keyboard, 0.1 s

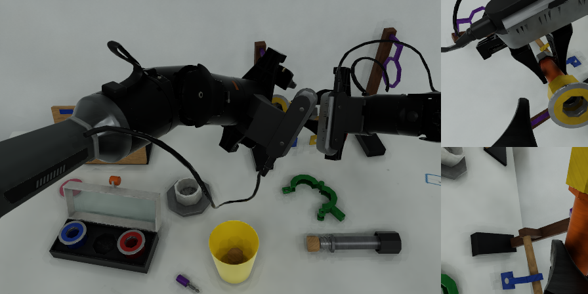R 117 414 487, -73 37 57, 10 -77 63, 22. L 67 347 425, 54 57 62, -46 82 -35, 65. Camera 579, -3 71 70, 100 4 0

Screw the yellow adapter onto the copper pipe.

R> x22 L> a2 r3 s4
